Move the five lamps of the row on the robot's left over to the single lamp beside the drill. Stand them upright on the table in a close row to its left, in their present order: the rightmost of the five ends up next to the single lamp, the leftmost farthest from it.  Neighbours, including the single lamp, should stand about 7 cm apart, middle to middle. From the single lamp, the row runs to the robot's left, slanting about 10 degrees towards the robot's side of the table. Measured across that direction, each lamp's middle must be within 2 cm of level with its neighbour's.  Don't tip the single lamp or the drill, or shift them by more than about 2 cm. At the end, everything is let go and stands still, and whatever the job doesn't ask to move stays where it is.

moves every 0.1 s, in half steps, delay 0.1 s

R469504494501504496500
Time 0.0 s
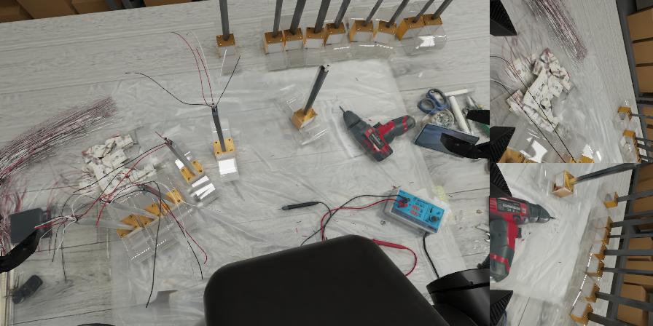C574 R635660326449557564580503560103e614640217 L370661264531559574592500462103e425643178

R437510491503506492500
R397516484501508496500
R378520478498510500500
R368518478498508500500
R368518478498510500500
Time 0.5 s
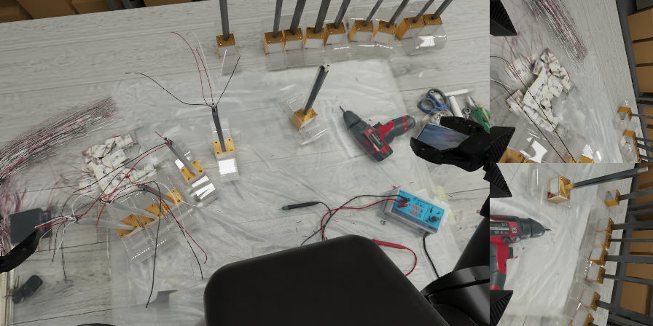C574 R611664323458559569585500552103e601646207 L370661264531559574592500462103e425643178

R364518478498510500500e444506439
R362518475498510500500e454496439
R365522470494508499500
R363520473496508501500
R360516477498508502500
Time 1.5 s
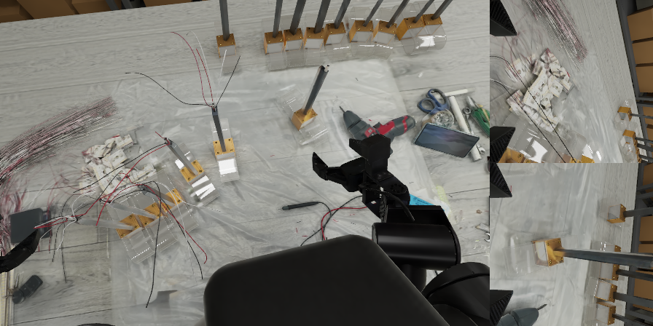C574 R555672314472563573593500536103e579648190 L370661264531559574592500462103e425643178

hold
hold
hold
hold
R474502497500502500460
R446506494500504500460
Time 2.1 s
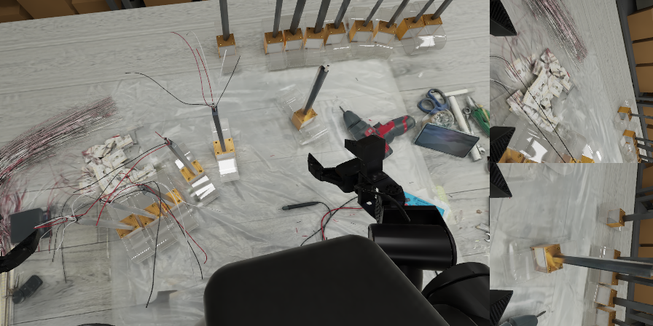C574 R554672314474563573594499534099e577648190 L370661264531559574592500462103e425643178

R408510490498506502460
R389512486498508502476e479508513
R375510486498506502492
R379514486496506501500
R376512490498506502500
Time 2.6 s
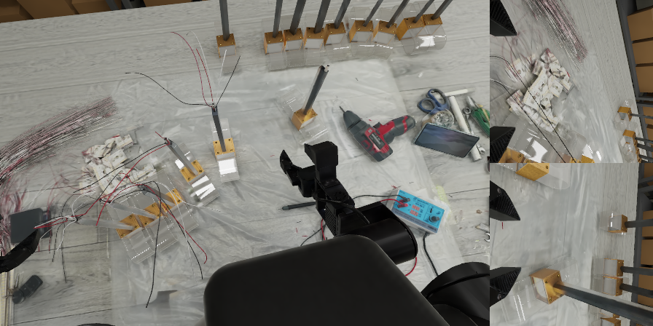C574 R529675311481564574597500525058e571650194 L370661264531559574592500462103e425643178

R384514491498508500500
R380514491498508502500
R382514491498508500500
R388512492498506500500
R391512495500506500500
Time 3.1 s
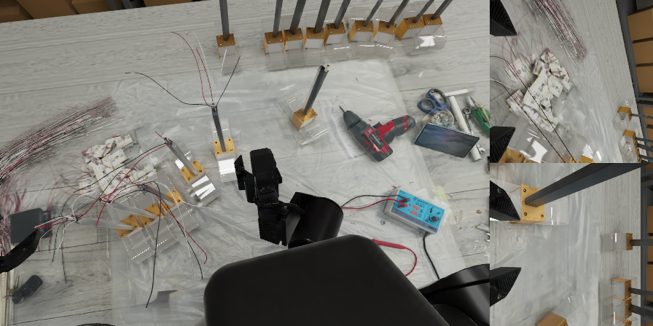C574 R500679308488567574599501516058e567653207 L370661264531559574592500462103e425643178

R415508497500506498500e487510581
R436506497e490504569
R469502505
R491502503
hold
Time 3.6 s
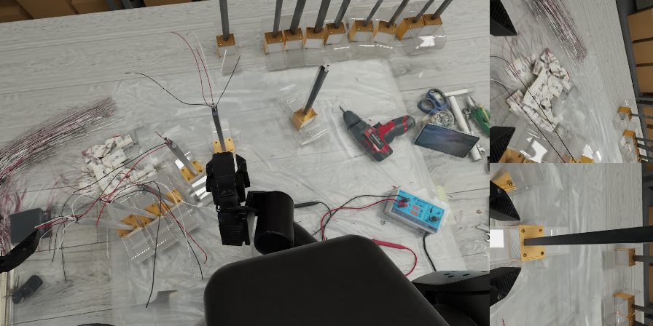C574 R487680307490567574599500513058e564655221 L370661264531559574592500462103e425643178

hold
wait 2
R496504524500502500474
R490508545498502500474
R489506563500502500481
R491504572502502500493
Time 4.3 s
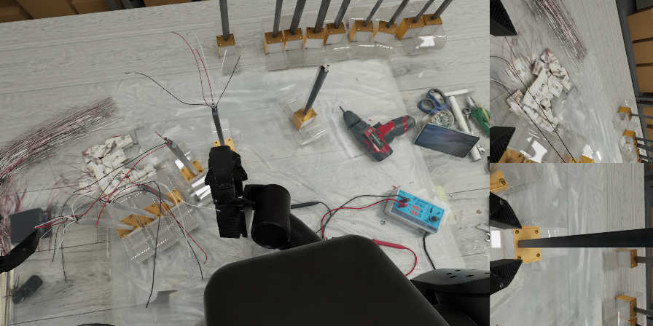C574 R485682314491567573599500512034e563655226 L370661264531559574592500462103e425643178

R493502560
R496496546e502492555
R498496524500502500468e506494536
R502496513502500498468
R498500502500500500478
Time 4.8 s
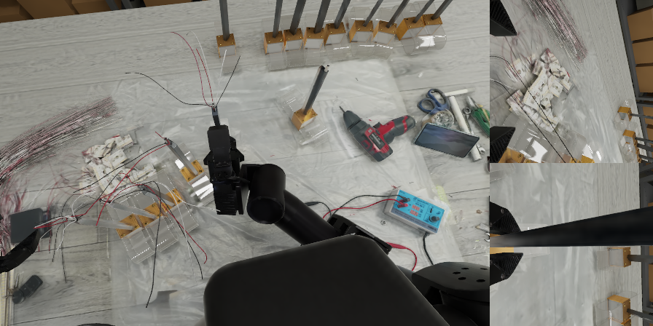C574 R484682323492567574599500511012e563653237 L370661264531559574592500462103e425643178

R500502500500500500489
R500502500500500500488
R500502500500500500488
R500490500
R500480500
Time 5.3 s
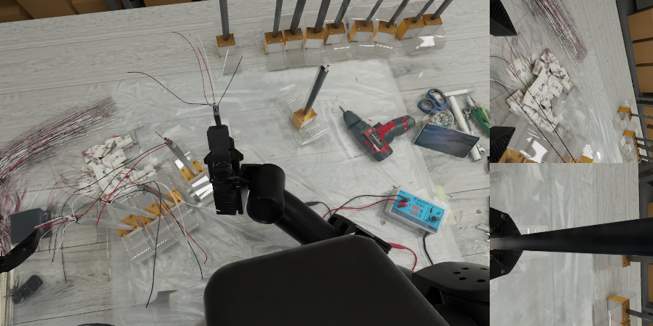C574 R484682323492567574599500511013e563653238 L370661264531559574592500462103e425643178

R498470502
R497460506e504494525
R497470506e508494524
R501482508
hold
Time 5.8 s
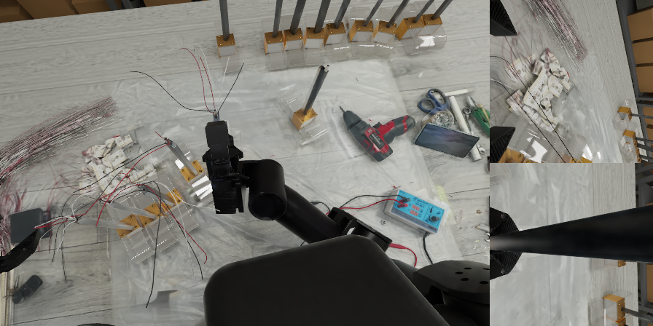C574 R484677323492567574599500511013e563653240 L370661264531559574592500462103e425643178

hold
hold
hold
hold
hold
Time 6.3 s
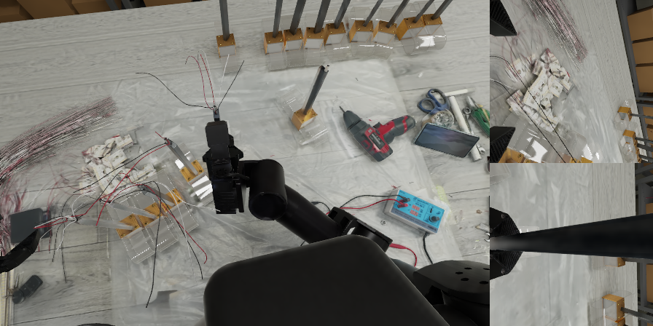C574 R484677323492567574599500511013e563653240 L370661264531559574592500462103e425643178

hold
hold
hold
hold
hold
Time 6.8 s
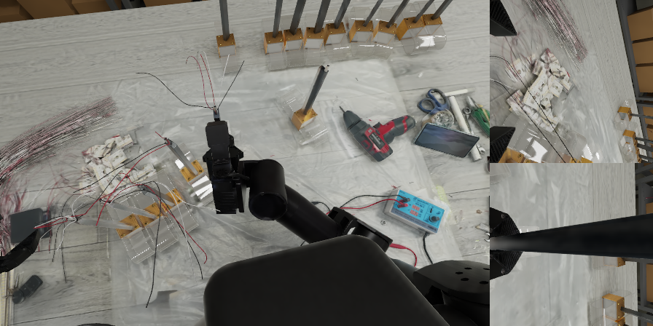C574 R484677323492567574599500511013e563653240 L370661264531559574592500462103e425643178

hold
hold
hold
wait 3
R500500500500500500526
R500502500500500500526
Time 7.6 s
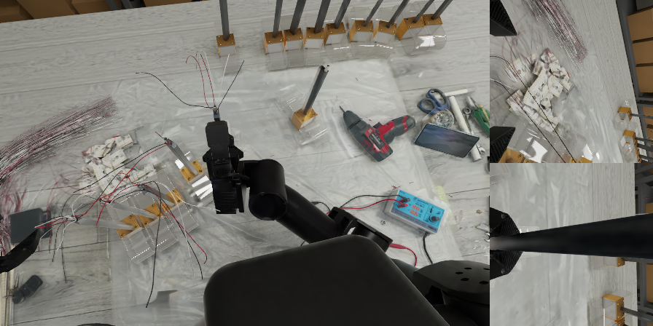C574 R484677323492567574599500511015e563653241 L370661264531559574592500462103e425643178

R500502500500500500522
R500504498500500500508e509498508
R498504498e507498507
R502506500
hold
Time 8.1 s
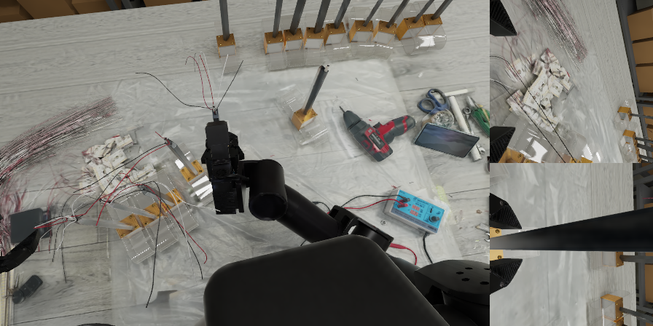C574 R484677323492567574599500511037e564652241 L370661264531559574592500462103e425643178

hold
hold
hold
hold
hold
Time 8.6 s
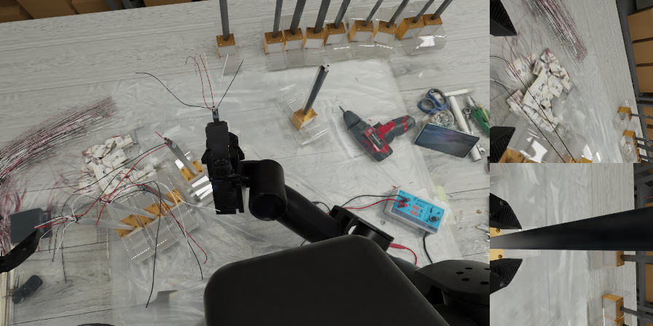C574 R484677323492567574599500511037e564652241 L370661264531559574592500462103e425643178

hold
hold
hold
hold
hold
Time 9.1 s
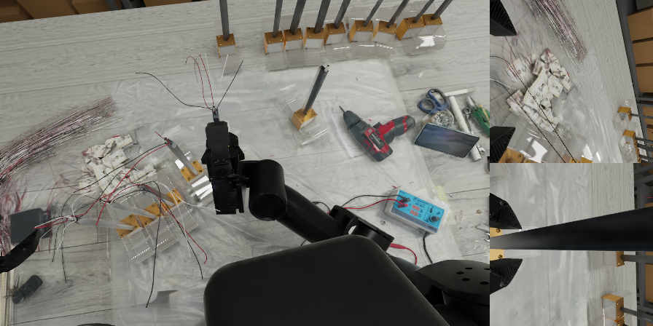C574 R484677323492567574599500511037e564652241 L370661264531559574592500462103e425643178

hold
hold
hold
hold
hold
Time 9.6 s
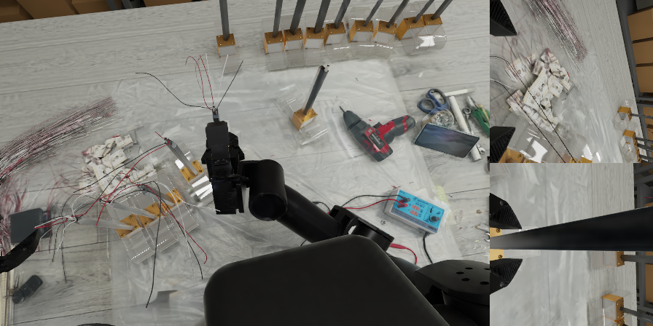C574 R484677323492567574599500511037e564653241 L370661264531559574592500462103e425643178

hold
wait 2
R501512496500504500500
R502524490500510500500
R499530484498510500500
R497528483498510500500
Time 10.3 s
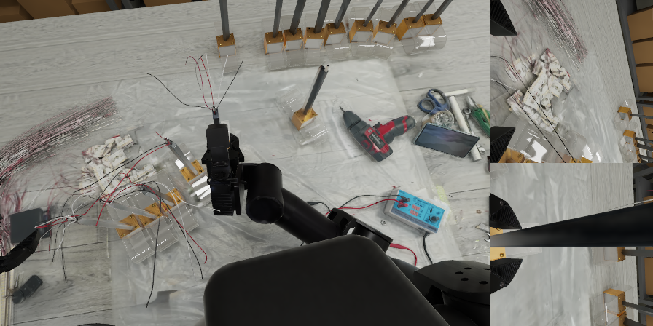C574 R485680322496566575600500506037e563653240 L370661264531559574592500462103e425643178

R498516489498506500463e500500500
R497508491498500500463e505498507
R502500502502500500474
R500500502502500500488
R500500500500500500488
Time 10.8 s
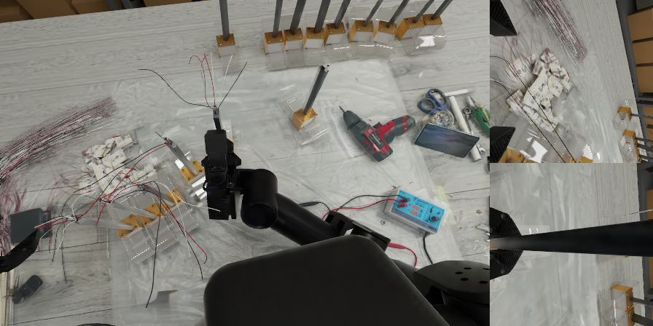C574 R484683321498567575600500503013e563653239 L370661264531559574592500462103e425643178

R500500500500500500488
R500488500
R500478500
R500468502
R497462506
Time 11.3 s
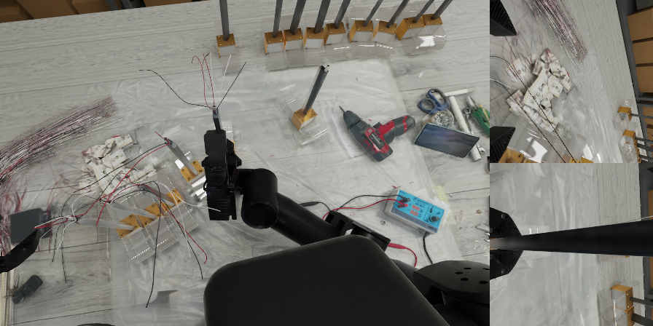C574 R485681320498567574600499504013e563653239 L370661264531559574592500462103e425643178

R497472506
R497484506
R499490504
R499490504
R499490504
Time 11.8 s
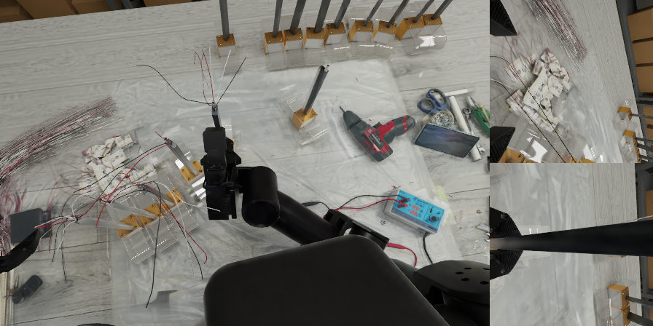C574 R485678320498567574600499504013e562653240 L370661264531559574592500462103e425643178

R499492504
R499494504
R499496504
R498496502
hold
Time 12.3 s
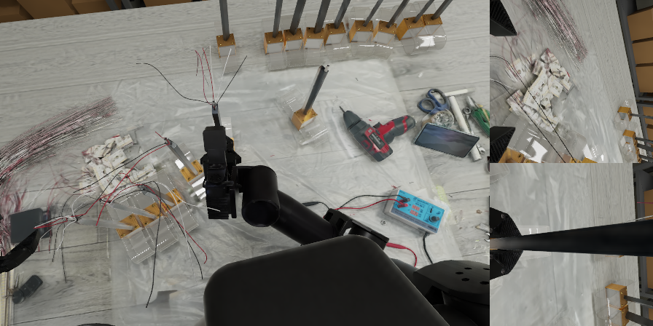C574 R484677321498567574600500503013e562653240 L370661264531559574592500462103e425643178

hold
hold
hold
hold
hold
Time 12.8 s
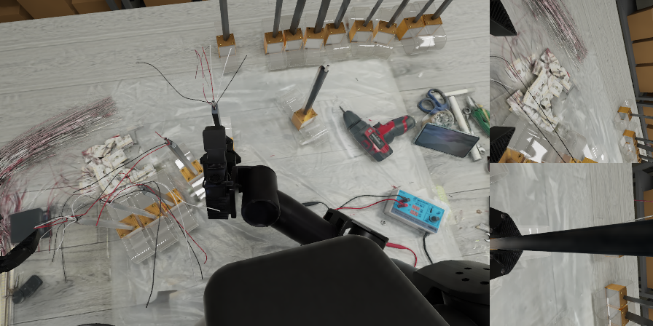C574 R484677321498567575600500503013e562653240 L370661264531559574592500462103e425643178

hold
hold
hold
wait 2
R526498513500494500490
R555494524500488500490
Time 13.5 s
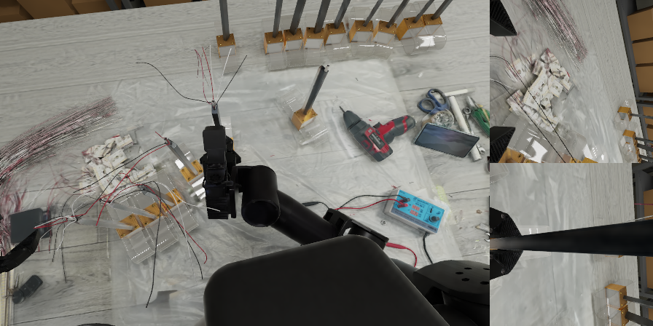C574 R485677321495567574600501506013e566652241 L370661264531559574592500462103e425643178

R591490545500486498490
R607488552500482498490
R620490558504482499490
R620494558504480499490
R620502554500480498490
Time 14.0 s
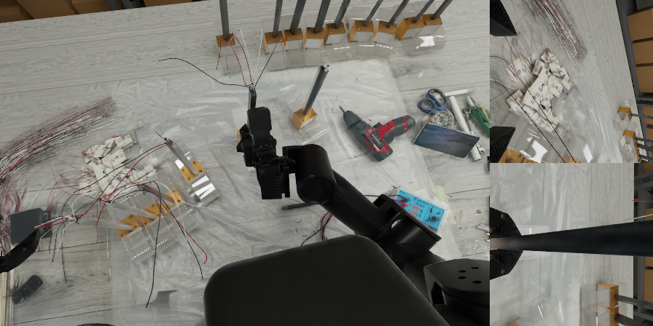C574 R509676332481567572597501524013e590647245 L370661264531559574592500462103e425643178

R622506556501482496490e612450500
R609510552503488496490e585456491
R592518541500492498490
R561526523
R544526518
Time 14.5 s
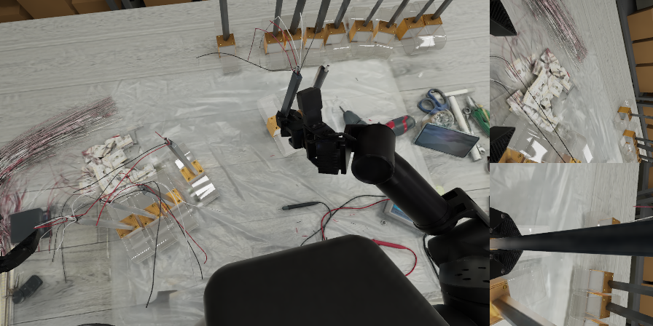C574 R532679343474567570594500535013e611638246 L370661264531559574592500462103e425643178

R517524505
R510520500
R503514496500500500525
R502508498500500500525
R503508496498500500521
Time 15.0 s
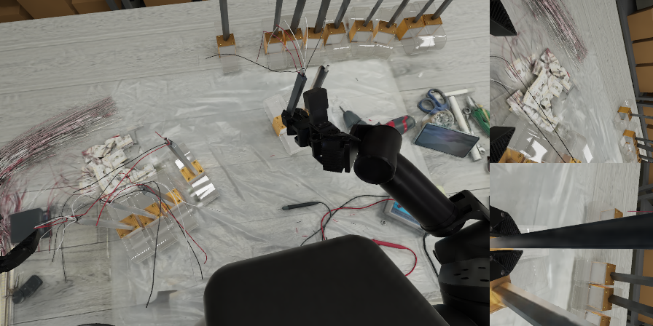C574 R534681345474566571594500535029e613637245 L370661264531559574592500462103e425643178

R503510494496500499508
R503510494
R505508497
R503506496
R502504498
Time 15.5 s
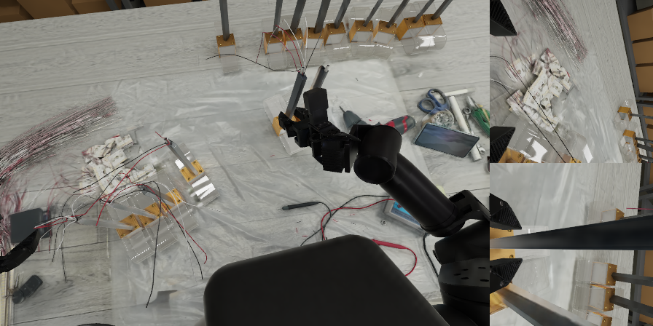C574 R533682344474567570594500535036e613637245 L370661264531559574592500462103e425643178

R502504498
hold
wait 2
R511498474
R520494447
R488492423502490500521
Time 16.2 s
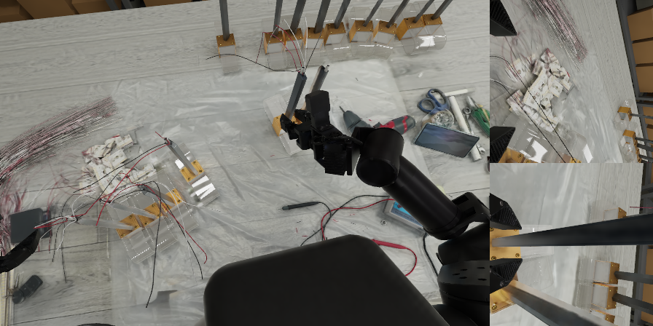C574 R536681339474567570594500535036e615636242 L370661264531559574592500462103e425643178

R453492410504482501521
R418496412506476503516
R400498421505472505506
R392498424503470507500
R393494428505470505500e467528492
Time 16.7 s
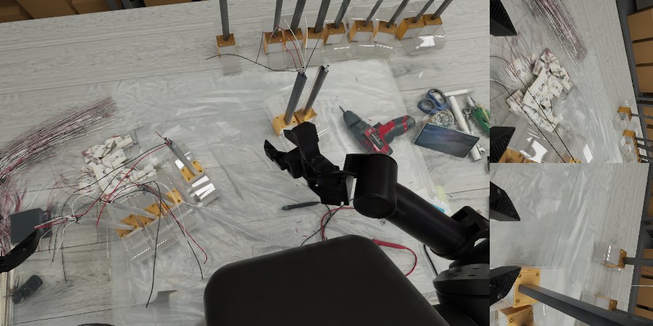C574 R518680320459563566585499553057e616637236 L370661264531559574592500462103e425643178

R393490430505472505500e463530493
R391492426503472507500
R393490428505470507500
R395490428505472507500
R399490431505472507500e457524504
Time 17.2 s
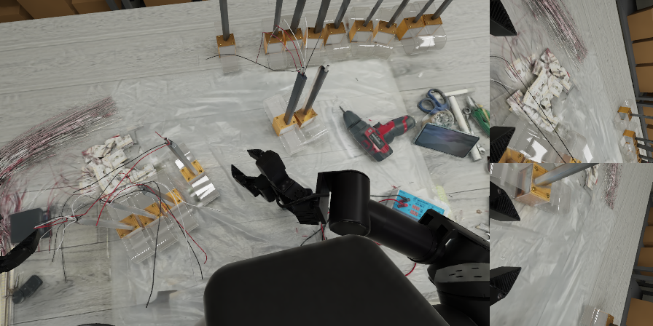C574 R492679303442558557570499572057e608643237 L370661264531559574592500462103e425643178

R403492432503472507500e455524504
R426494448501480504500
R444494463501486504500
R469496482502492502500
R487498492
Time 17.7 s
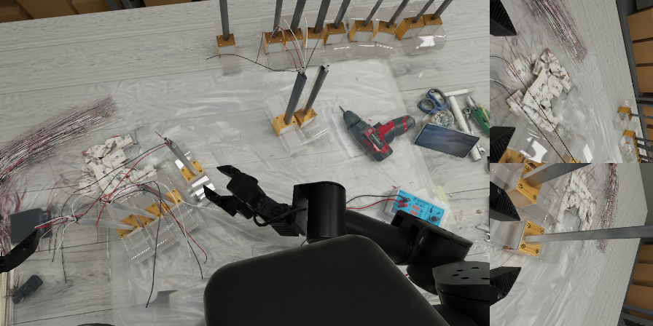C574 R476678291432555548557500582057e600647238 L370661264531559574592500462103e425643178

R496498499
R496498497
R496496497
R496496499
R498496500
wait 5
R475502514500500500475
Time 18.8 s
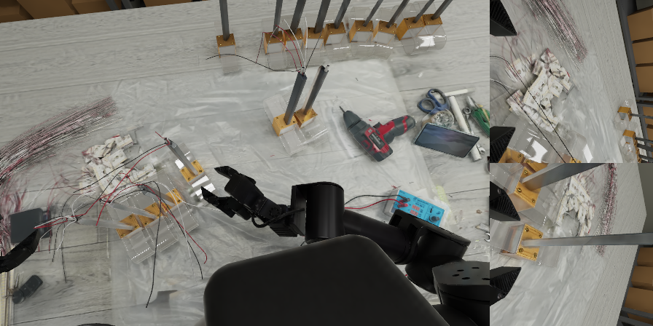C574 R475678291431554548557500582057e597647239 L370661264531559574592500462103e425643178

R452504530500500502475
R433504543500502502481
R426506548500502500493
R438502540
R458500531
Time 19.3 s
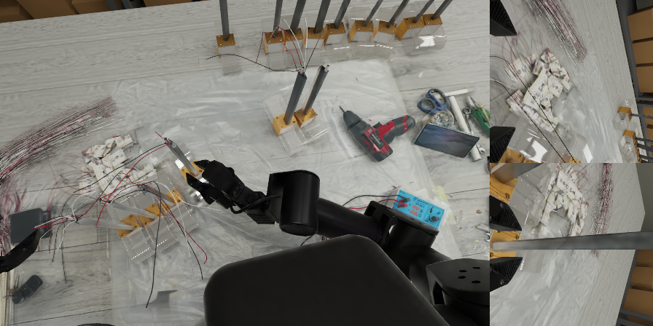C574 R460679300431554548557501582033e586650244 L370661264531559574592500462103e425643178

R481502517500500498468
R493500507500500500468
R500502502500500500478
R500502500500500500488
R500502500500500500488
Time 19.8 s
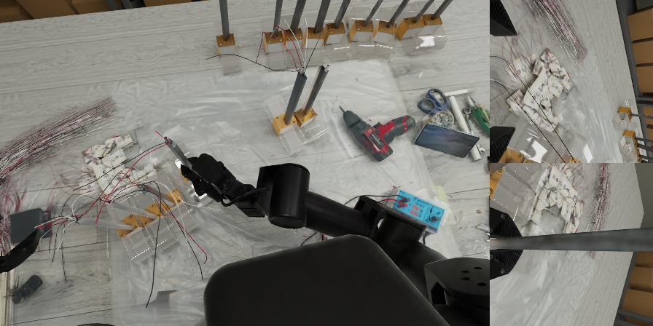C574 R458679302431554548557500582013e581650247 L370661264531559574592500462103e425643178

R500502500500500500488
R500492500
R502480500
R500470502
R497462506
R495468507
R497480508
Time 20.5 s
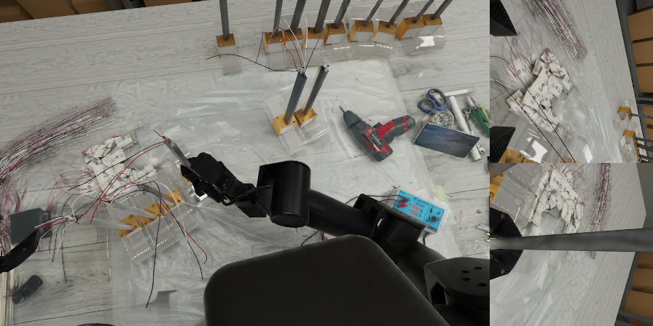C574 R458675301431555547557500582013e580650247 L370661264531559574592500462103e425643178

R499486506
R499486506
R497488506
R497492506
R497494504
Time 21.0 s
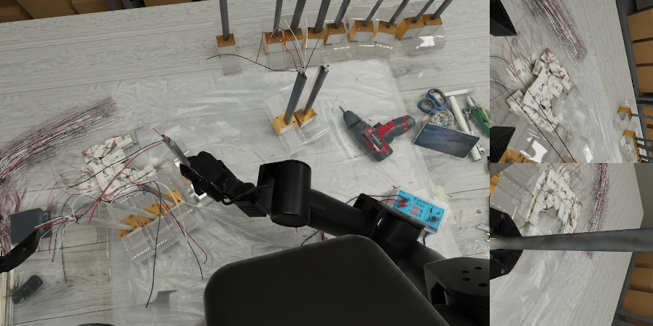C574 R458674302431555548557500582013e580650248 L370661264531559574592500462103e425643178

R500496502
hold
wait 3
R526498515500502500490
R552496530500506500490
R585498550500510498490
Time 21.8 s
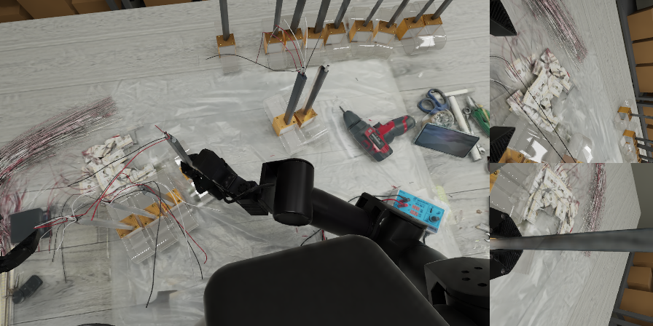C574 R463673305432554550559500581013e585649248 L370661264531559574592500462103e425643178

R598496556500508500490
R608496564500510498490
R610500565500512498490
R609504562500510500490e565480477
R611508563500510498490e560478474
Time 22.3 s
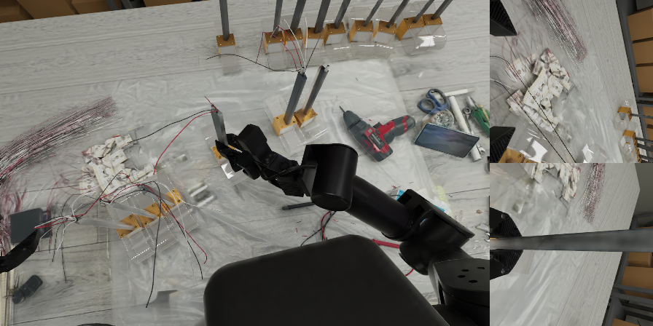C574 R488671321436554555565500576013e601643246 L370661264531559574592500462103e425643178

R611512561498512498490
R609512560498512500490
R598522552498508498490
R588528544500506498490
R560530527
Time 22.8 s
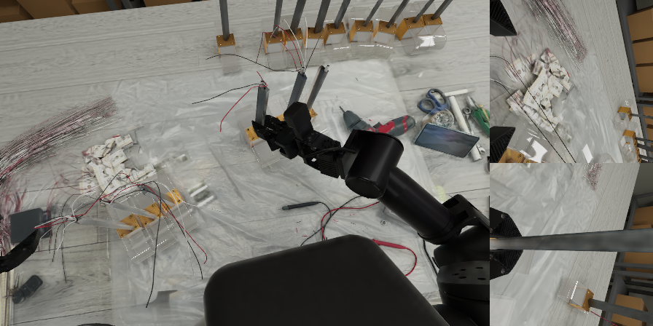C574 R512673335440553559570500571013e613638242 L370661264531559574592500462103e425643178

R540532515
R518528503e500504490
R510522500e496506491
R503514496498500500525
R502508498498500500525
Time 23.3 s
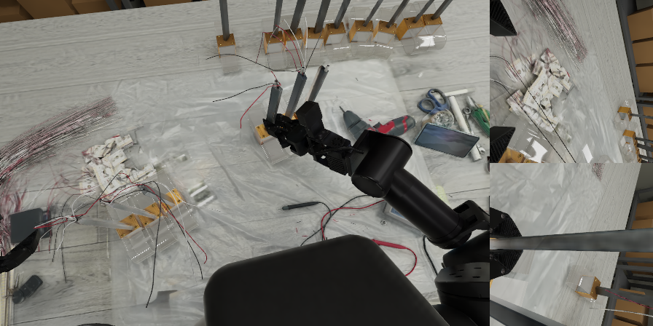C574 R517678337440553560571500570015e616637239 L370661264531559574592500462103e425643178

R502508498498500500521
R503510496498500498508
R505510497
R505510497
R502508498
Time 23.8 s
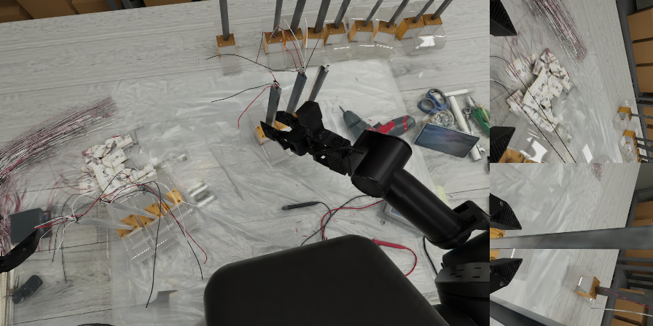C574 R517678337441553560571500570036e616637239 L370661264531559574592500462103e425643178

R502506498
R502504498
hold
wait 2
R522498478
R543494455498500502500
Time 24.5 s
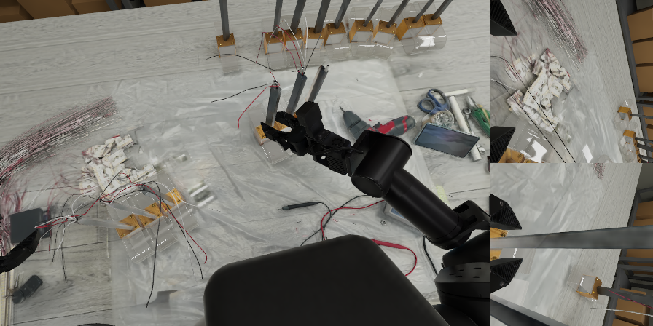C574 R518678335441554560571500571036e617636238 L370661264531559574592500462103e425643178

R530494424496498499500
R507496404496496497500
R452500404496492497521
R413506417497492495521e455546490
R388500423496490497516e431564500
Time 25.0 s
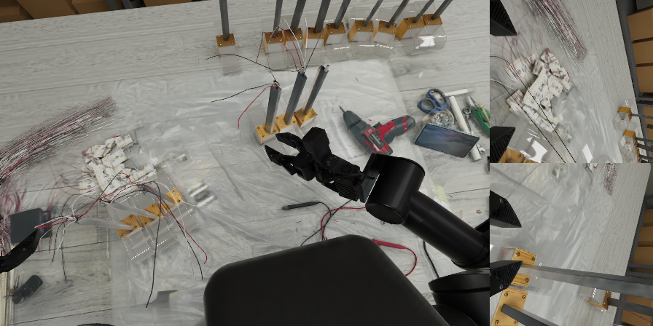C574 R515679315441558556568499573052e620634230 L370661264531559574592500462103e425643178

R385492427496490499506
R387492429496490499500
R385494428496488499500
R387494427496488499500
R389496429498490498500e399544496
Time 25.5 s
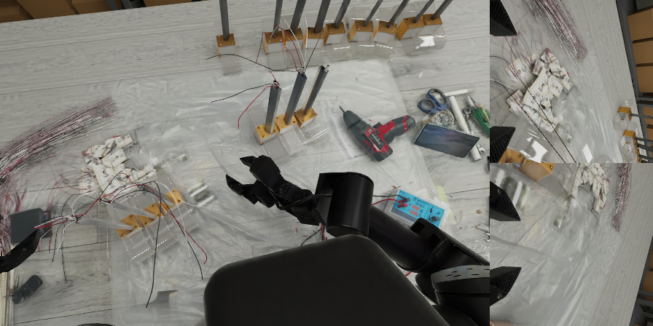C574 R487680296438562548562500579057e600647231 L370661264531559574592500462103e425643178

R389498427496490497500e394538491
R386498423494490499500
R395498430496490497500
R397500431496490497500
R420498447498494498500
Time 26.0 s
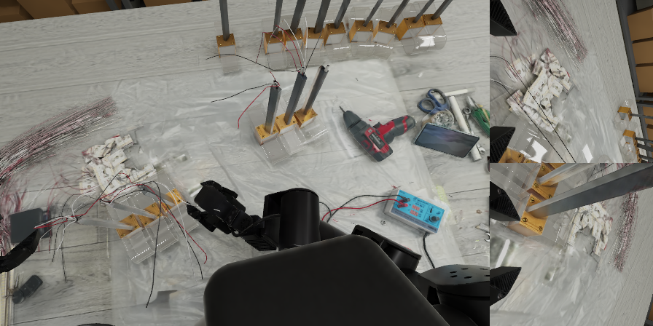C574 R461681278437566541555500583057e577654231 L370661264531559574592500462103e425643178

R440498459498494498500
R471500483e477498512
R489498496e498498514
R501500506
hold
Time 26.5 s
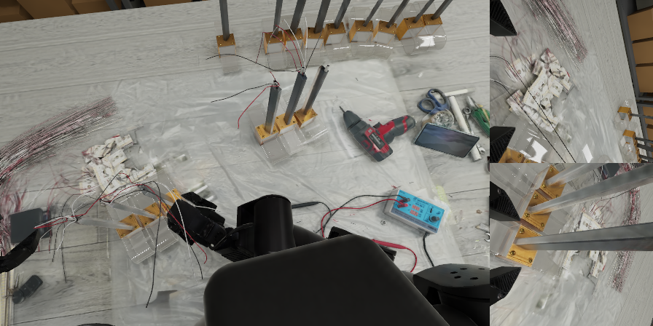C574 R453681272437567539553501585057e567655230 L370661264531559574592500462103e425643178

hold
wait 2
R484502511500512500485
R470506521502522500485
R459506515500526502478
R461510515498528502486e470490552
